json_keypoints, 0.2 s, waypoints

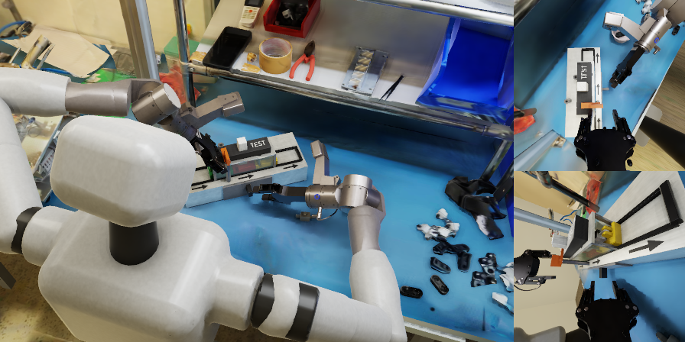R 424 -70 58, 5 90 -43, 29 -42 -86, 41. L 411 37 165, 26 -39 -88, -83 -56 1, 49. Camera -310 -292 1108, 60 19 -78, 31 -95 0
{"right": {"points": [417.5, -178.8, 109.0, 415.1, -57.5, 84.0, 432.8, -83.3, 31.7]}, "left": {"points": [379.4, 84.3, 271.0, 382.8, 17.5, 165.7, 439.5, 56.3, 165.3]}}

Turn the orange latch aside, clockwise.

{"right": {"points": [417.5, -178.6, 109.1, 415.3, -57.7, 83.4, 432.6, -82.9, 32.2]}, "left": {"points": [386.9, 76.6, 269.4, 390.9, 11.0, 163.5, 446.4, 48.9, 163.5]}}
